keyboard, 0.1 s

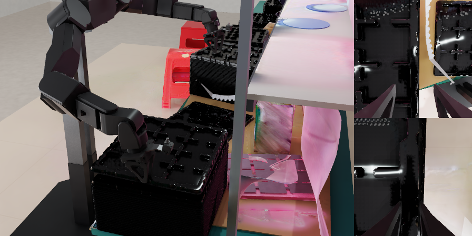R -89 683 1058, 22 97 -5, -30 2 -95, 25. L 202 630 2137, 26 94 -21, -54 -4 -84, 53. Base. Camera 899, 0 43 90, 100 0 0

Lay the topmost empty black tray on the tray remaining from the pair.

R> d1 r4 w2 x25 L> a14 r7 w18 i1 z27
